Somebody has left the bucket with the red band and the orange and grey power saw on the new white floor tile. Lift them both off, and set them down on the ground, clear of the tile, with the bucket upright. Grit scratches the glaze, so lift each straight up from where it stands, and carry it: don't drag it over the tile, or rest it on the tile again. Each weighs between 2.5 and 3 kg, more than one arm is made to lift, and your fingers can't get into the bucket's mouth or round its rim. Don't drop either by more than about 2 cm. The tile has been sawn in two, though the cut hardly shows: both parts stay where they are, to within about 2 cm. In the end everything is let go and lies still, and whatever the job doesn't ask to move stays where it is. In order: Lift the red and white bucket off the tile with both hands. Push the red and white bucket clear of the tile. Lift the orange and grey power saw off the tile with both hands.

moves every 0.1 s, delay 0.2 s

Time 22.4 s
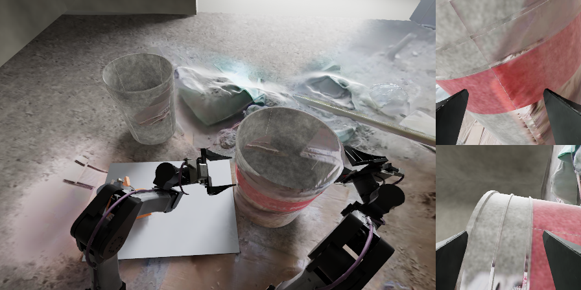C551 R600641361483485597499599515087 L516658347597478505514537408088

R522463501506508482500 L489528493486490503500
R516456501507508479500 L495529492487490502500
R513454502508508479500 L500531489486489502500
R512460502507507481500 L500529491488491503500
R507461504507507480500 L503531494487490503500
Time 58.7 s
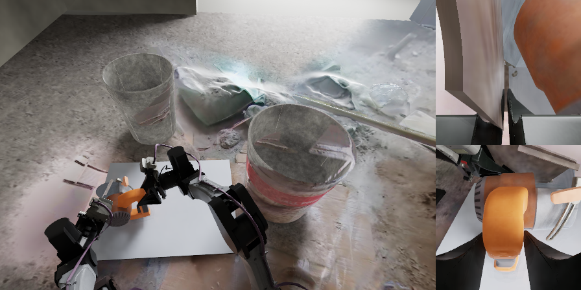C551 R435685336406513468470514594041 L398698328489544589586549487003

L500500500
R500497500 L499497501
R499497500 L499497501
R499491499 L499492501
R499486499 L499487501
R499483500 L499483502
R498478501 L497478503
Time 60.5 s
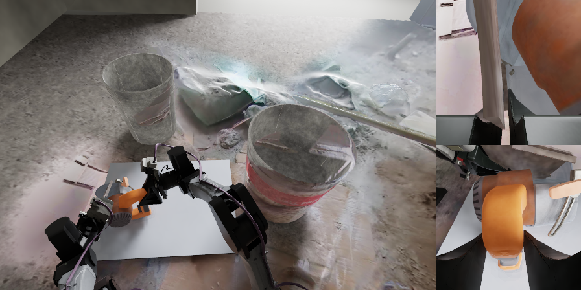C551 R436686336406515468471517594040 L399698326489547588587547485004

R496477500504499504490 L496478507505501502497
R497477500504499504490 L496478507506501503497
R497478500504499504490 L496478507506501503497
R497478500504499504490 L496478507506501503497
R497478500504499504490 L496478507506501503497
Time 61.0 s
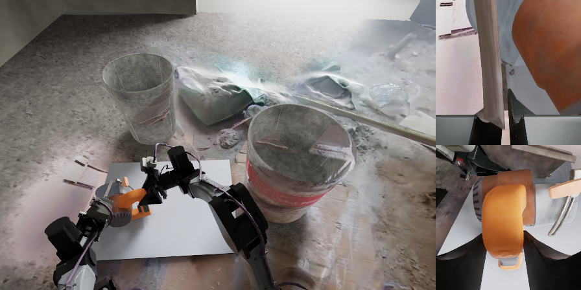C551 R436686336406515469471518594040 L399698326489547587587547485004

R497478500505499504490 L496478507505501503497
R497478500505499504490 L496478507505501503497
R497478500505499504490 L496478507506501503497
R497478500505499504490 L496478507506501503497
R497478500505499504490 L496478507506501503497
R497478500505499504490 L496478507506501503497
R497479500505499504490 L496478507506501503497
R497479500505499504490 L496478507506501503497
R497480500505499504490 L496478507505501503497
R497480500505499504490 L496478506505501503497
R497480500505499504490 L496478507506501503497
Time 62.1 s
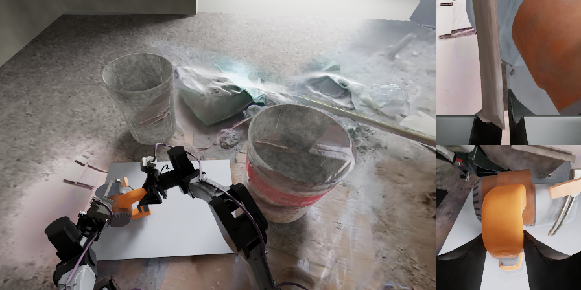C551 R436686336406515469472519594040 L399698326489547588587547485004

R498480500505499504490 L496478507506501503497
R498480500505499504490 L496478507506501503497
R498480500505498504490 L496478507506501503497
R498480500505498504490 L496479507506501503497
R498480500506498504490 L496479507506501503497
R498480500506498504490 L496479506505501503497
R498481500506498504490 L496479506505501503497
R500500500500500500490 L500500500500500500497
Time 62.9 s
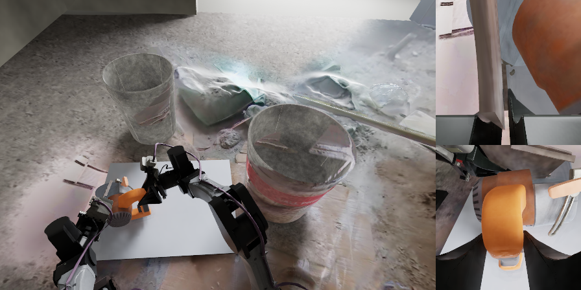C551 R436685336406515469472520594040 L399698326489547587587547486004

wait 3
R499487499503499503490 L498489504503501502497
R499476499505497505490 L496479508505501504497
R498465497507496507490 L495470511507502506497
R498455496510495509490 L493460515510503507497
R498447495512494511490 L493453517511503509497
R499440494514493512490 L493447518513504510497
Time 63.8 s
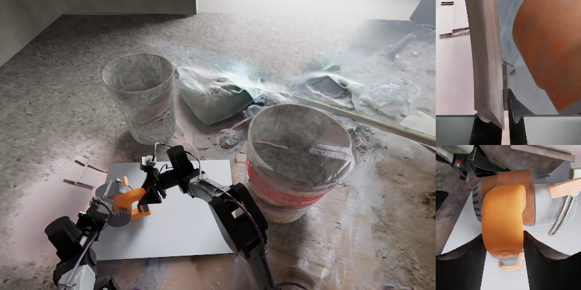C551 R436685336406515469473521594040 L399698326488547587587547486004

R500437493515492513490 L493444519514505511497
R501435493516491514490 L493441520515505512498
R501433492517491515490 L494438520515506512498
R502430491518490516490 L494435520515506512498
R503427491518490516490 L494432520516506513498
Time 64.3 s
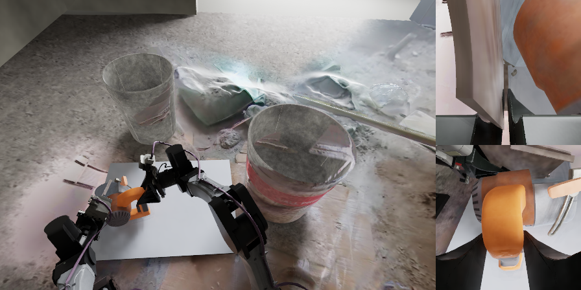C551 R435684336406516470474524594040 L398697326487548587588546487004

R503424490519490516490 L495429520517506513498
R504422490520490517490 L495426520517506514498
R504420490521489518490 L495423520518506514498
R504418490521488518490 L495420521519507515498
R505416489522488519490 L495417522520507516498
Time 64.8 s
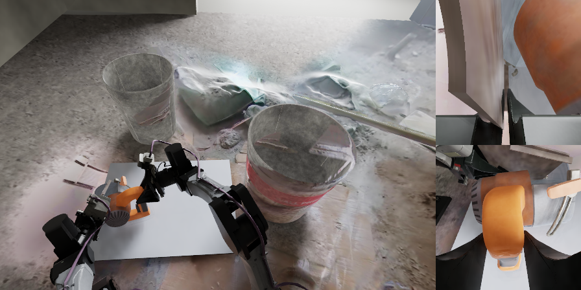C551 R435683336406517470475526593040 L399696325487551585589544487003

R504415489523488520490 L494416522521507516498
R504415488523488520490 L493416521521507517498
R501415486523487520490 L491417520520508516498
R499417485523487519490 L489419518519508516498
R496418483523488519490 L487422516519509517498
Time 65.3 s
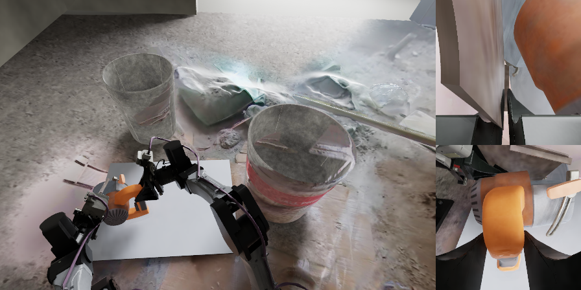C551 R434679337406517470475525593040 L398692325486550586589544488003

R494421482524488520490 L485425516519510518498
R492423481523488520490 L483427515518511518498
R490423480523489520490 L482429515517512518498
R488423480523489520490 L480431514516512518498
R486424479522489519490 L478433513516513519498
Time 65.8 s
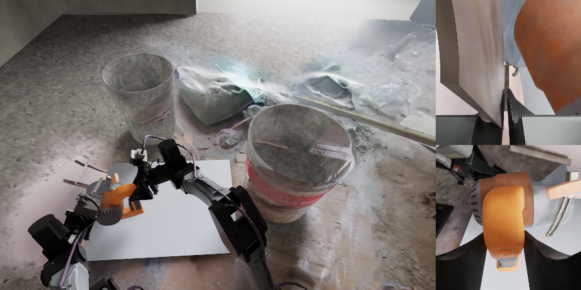C551 R429676335406516471474522594040 L393690324486548587589544490003

R484424478522489519490 L476435512516513519498
R482424478522489520490 L474436511515514519498
R480424477521489520490 L472437511515514520498
R478426476520489519490 L470438510514515521498
R477427476520488519490 L470441509514515521498
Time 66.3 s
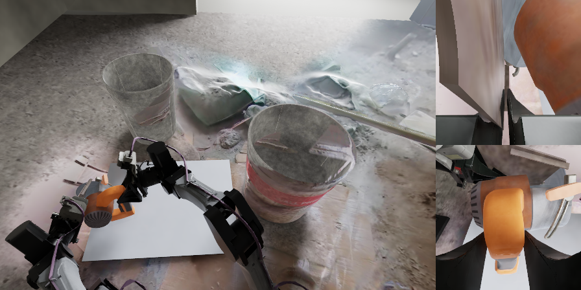C551 R421672332405516474477518596040 L386688322489546588590542490003

R476429476519488519490 L468443507513515522498
R475431475519488519490 L468445506513515523498
R475431475518488519490 L468447506513515523498
R475430475518489520490 L468446507513515523498
R474428475518489520490 L467445507514515523498
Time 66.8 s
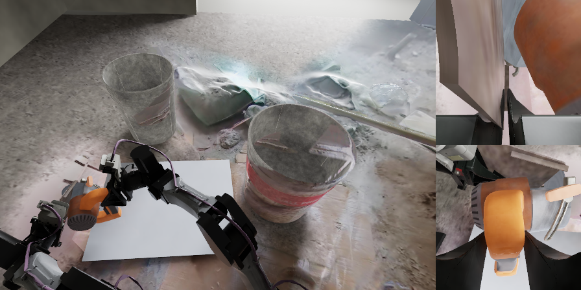C551 R411670328404516476479515597040 L375687318492543590591540489003

R474425475518489520490 L467444507514516524498
R474423475518490520490 L467443507515516523498
R475423474518490521490 L467444508516516523498
R475422475518490521490 L467444508517516523498
R475421474518490521490 L467444508517515523498
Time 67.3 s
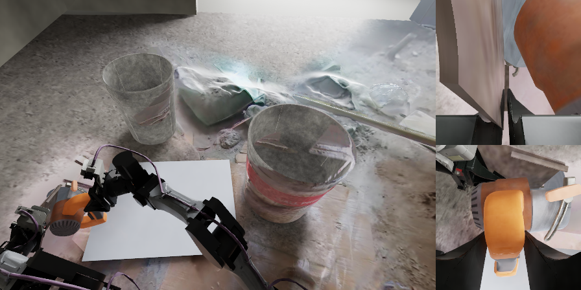C551 R399670323404516479481515597040 L364687315494544590591540487003

R475419474518491521490 L467443508518515523498
R476417474518491522490 L467442508518515523498
R476416474518491522490 L466442508519514524498
R477416474518491523490 L465442509520513524498
R478415474518491523490 L466443509520513524498
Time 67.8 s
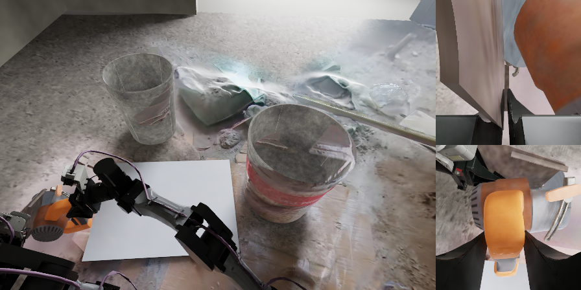C551 R388670319403516481483515597040 L353687311496544590591540485003

R479415475517492522490 L467443508519513523498
R481414475516492523490 L467443508520512523498
R483415476517491523490 L469444510521511524498
R485416478517491523490 L471445511521511524498
R489416480516491523490 L474446511520510523498
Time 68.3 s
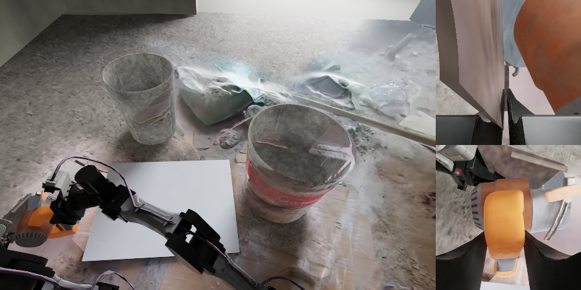C551 R378671315403516483485514598040 L343688308498543590590540483003

R492416481516492523490 L475446512520510524498
R495417482516492523490 L479448513521510523498
R496417483516491523490 L480448514521509523498
R497421485516491523490 L482448514520508523498
R499422486515491522490 L485448514519508522498
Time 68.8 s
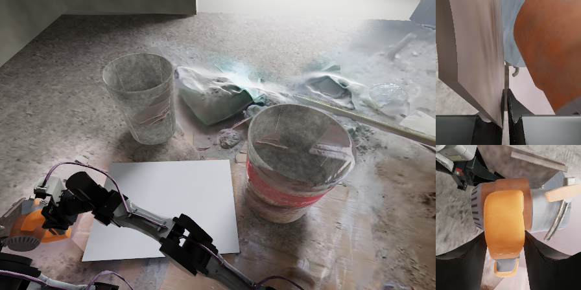C551 R374674313403516484486515598040 L338692306499543590590539482003

R500428486515491520490 L487451513518508521498
R500436487514491518490 L487455512517508520498
R499447488512491516490 L488461510515507519498
R498456488511491515490 L488466509513506518498
R498467489511491513490 L489470508512506517498
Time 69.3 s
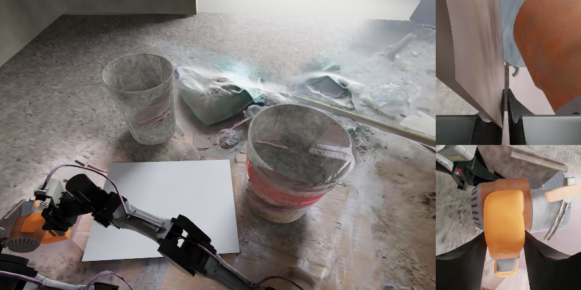C551 R373677313403516483486515598040 L337694306499544590590540481003

R498477490510492511490 L490474507511506515498
R499487490510492509490 L492479507510505514498
R500497491509492507490 L493482506510505513498
R501502492509493506490 L495484505509505512498
R501511491508493504490 L496489504507504510498
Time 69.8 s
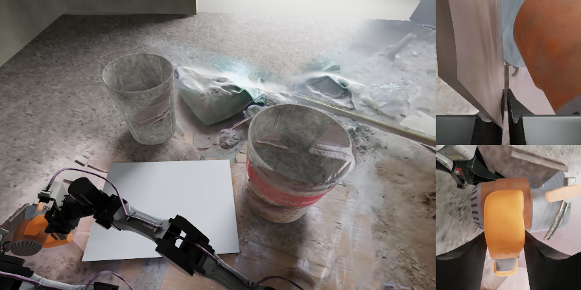C551 R372682312403516483486519597040 L337699305499547588590539480003

R501513492507493503490 L497491504507504509498
R502515492507493501490 L498492503506503508498
R501514492507494501490 L497492503506503508498
R501514492506494502490 L497492503506503507498
R501514492506494501490 L497492503505503507498
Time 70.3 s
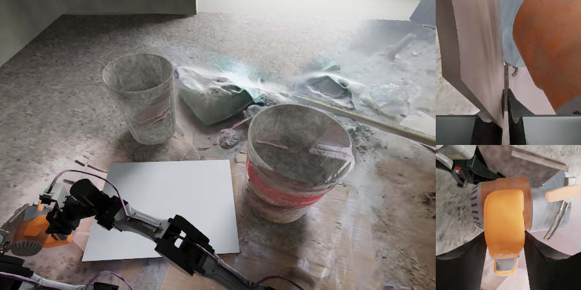C551 R372683312403515482484517597041 L336699304499546589589541480004

R501514492506494501490 L497491503505503507498
R501513492506494501490 L497492503505503507498
R501513492506494501490 L497491503505503507498
R501513492506494501490 L497492503505503507498
R501513492506494501490 L497491503505503507498
R501513492506494501490 L497491503505503507498
R501513492506494501490 L497492503505503507498
R501513492506494501490 L497492503505503507498
R501513492506494501490 L497491503505503507498
R501513492506494501490 L497491503505503507498
R503517493505495503490 L497495502505503508498
R504521493505496504490 L498498501504502509498
R505524493504497505490 L499501501504502509498
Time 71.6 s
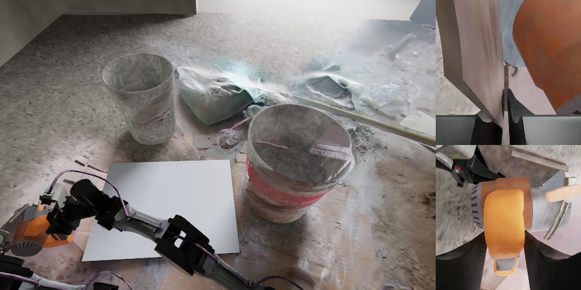C551 R372683312403514481484517597041 L336699304499546589589542480004

R506524494503498504490 L501504500502501507498
R507523495502499503490 L502506499501500505498
R507522495501500503490 L503507499500499503498
R506521496 L503506499
R506521497 L503507499
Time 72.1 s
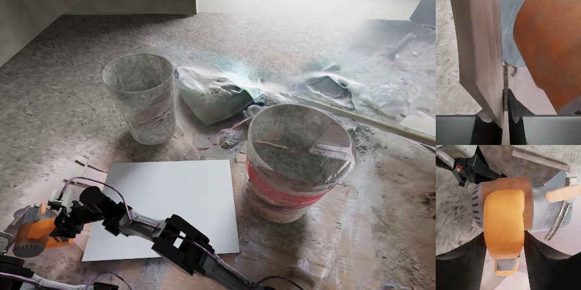C551 R373687311402504481481512598041 L335700304495543590585550482004

R507523497500500498490 L503509499
R507521498500500498514 L503508499498500502514
R506519498500500497514 L504507499498501502512
R506516498500499496532 L504506499498501501523
R507527499499499492521 L504502499500501501514
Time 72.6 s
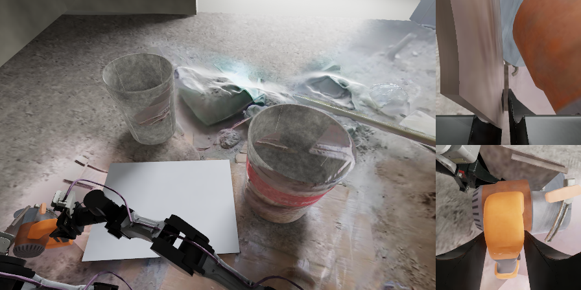C551 R372683311402498482482509598052 L335701304493544590584551482015

R507541501498500490511 L504501500500501501508
R507551501497500488500 L504501500
R506554501497500488500 L504501500
R506553501497500488500 L504500500
R506553501497500488500 L504500500
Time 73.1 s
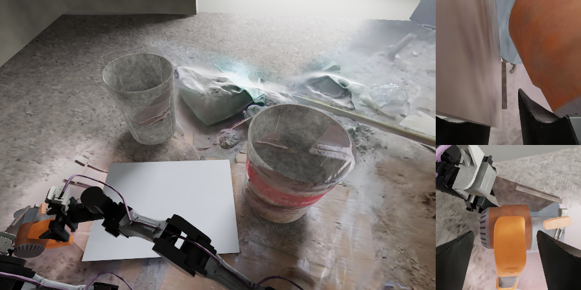C551 R372677310402494482481507598073 L335702304493545589584550481028

R506553501497500488500 L504500501
R506553501497500488500 L504500501
R506553501497500488500 L504500501
R506553501497500488500 L504500501
R506548501497500490500 L504500500
R506545501497500491500 L503499501
R505539501497500493500 L502498501
R504535502498500494500 L502498501
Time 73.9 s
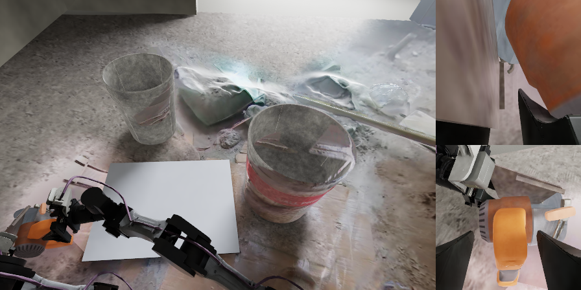C551 R373681310402499482482509598073 L336702304493545589584550481028

R504534502498500494500 L502498501
R504533502498500494500 L501498501
R504533501497500494500 L501497501
R504533501497500494500 L500497501
R504533501497500494500 L500497501
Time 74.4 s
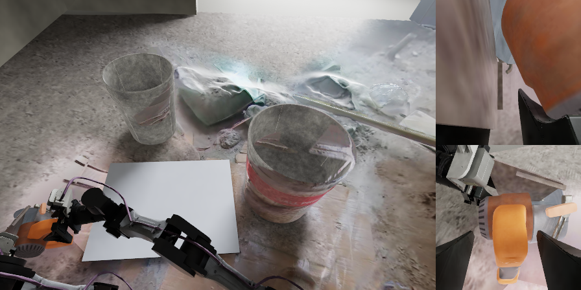C551 R373681310402499482482509598073 L336703304494545589584550481028

R504533502497500494500 L500497501
R504533502497500494500 L500497501
R504533501497500494500 L500496501
R504533501497500494500 L500497501
R504533501497500494500 L500497501
R504532502497500494500 L500497500
R504532502497500494500 L500497500
R503528501498499495500 L500497501
R502527501498499495500 L500497501
R502527500498500495500 L501497500
R502527501498500495500 L501497500
R502527502498500495500 L500497501
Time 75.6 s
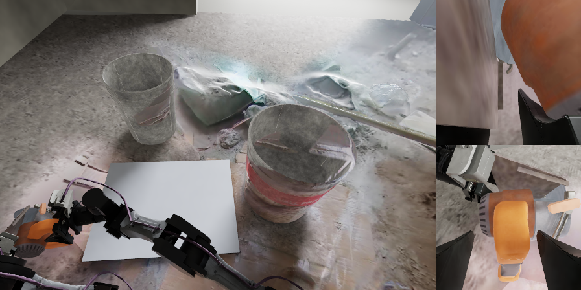C551 R373683310402500481481509598073 L336703304494545589584551480028

R502527502498500495500 L500497501
R502527501498500495500 L500497500
R502527501498500495500 L500497500
R502527501498500495500 L500497501
R502527502498500495500 L500497501
R502527502498500495500 L500497501
R502526501498500496500 L500497501
R501525500498500496500 L500497500
R501525500498500496500 L500497500
R501524501498500496500 L500497501
R500500500500500500500 L500500500
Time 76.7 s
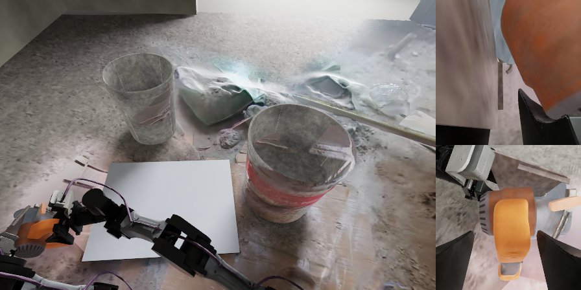C551 R374683310402501481481509598073 L336703304494545589584551480028

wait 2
R500501502
R500501502
R506500504 L499496495500499500500
R512499505 L498493489499498500500
R524497506 L498488480498494499500
R533486510 L495483473497491500500
R539468515502501503500 L495478466496486500500
R539459516502501505500 L498480465495484498500
R529463511503500505500 L501489473495486495500
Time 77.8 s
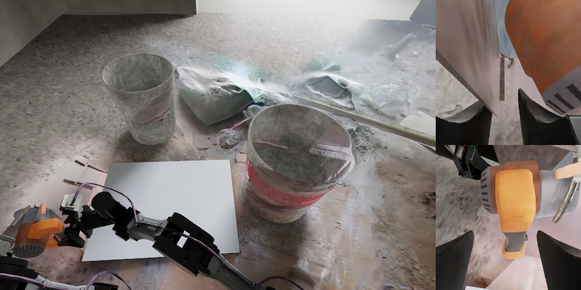C551 R382689310402505481481513597073 L336698299488545589584552485028

R524471507502499503500 L500492477495488495500
R522479503 L500494479496489494500
R522480504 L500493478496489495500
R520478505 L500493480496490495500
R520470507502500503500 L501491482496490495500
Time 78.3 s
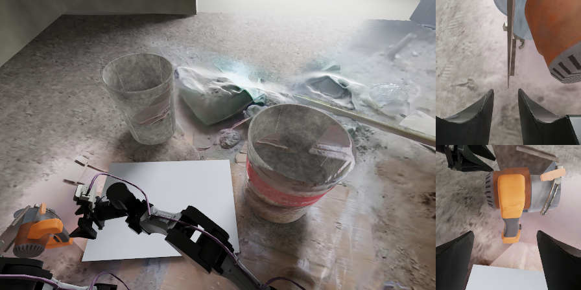C551 R392682313402503481481512597073 L336691291477548585586551494028

R521466506502500503500 L501488482496490495500
R516471505502500503500 L499490485497491496500
R511478504 L497494488498493497500
R506488502 L497499490498495497500
R505494501 L496500490498496498500
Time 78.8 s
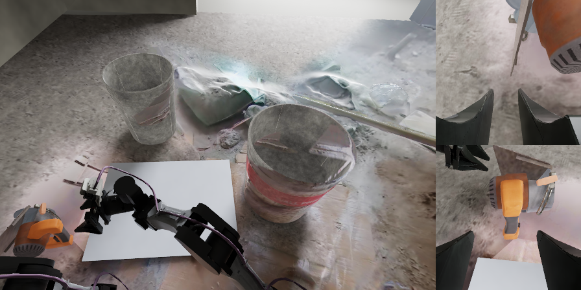C551 R397674315402501481481510598073 L337687288473550582587549499028

R505493502 L496500491498496498500
R505493502 L496499491498496498500
R505493502 L496499492498496498500
R505493502 L496499492498496498500
R505493502 L496499492498497498500
R505493502 L496499492498497499500
R505492502 L496499492498497499500
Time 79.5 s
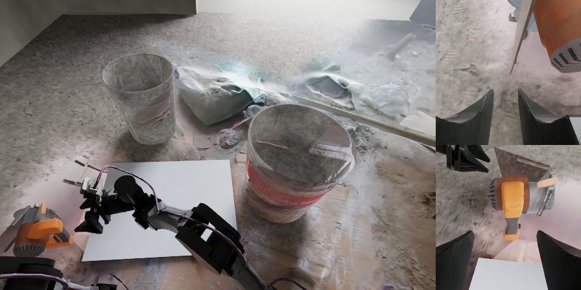C551 R397674314402501480480510598073 L338687288473551582588547500028

R504491502 L495498492498497499500
R504490503 L495498492498497499500
R504490503 L495498492498497500500
R504491503 L495498492498497500500
R504491503 L495498492498497500500
R504491502 L495498492498497500500
R504491502 L495498492498497499500
R503491502 L495498493498497500500
R503490503 L495497495
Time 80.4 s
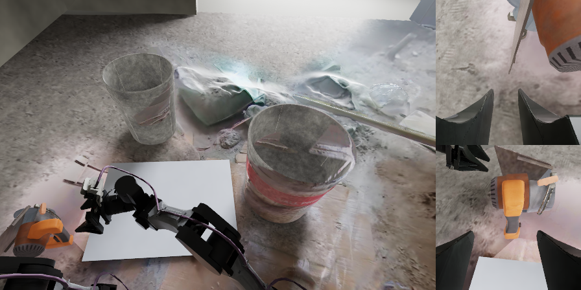C551 R397675314402502480480511597073 L338688287472552581588547500028

R503490503 L496497496
R503490502 L496496497
R503490503 L496496497
R503490502 L496496497
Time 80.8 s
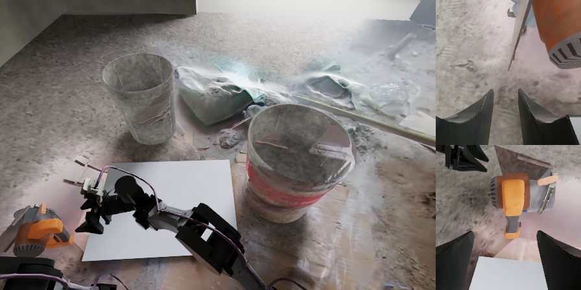C551 R398675314402502480480511597073 L338688287472552581589546500028

done
